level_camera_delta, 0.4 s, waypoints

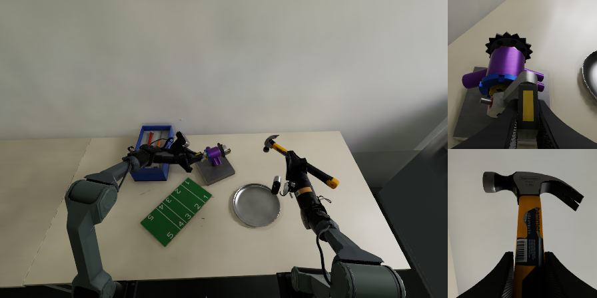R 229 613 478, -12 1 99, -1 -100 1, 26. L -112 731 569, 74 55 38, 49 -5 -87, 13. Camera 895, 0 77 64, 100 0 0

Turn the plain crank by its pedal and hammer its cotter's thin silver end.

R500500500500500500474 L512526479495503500487
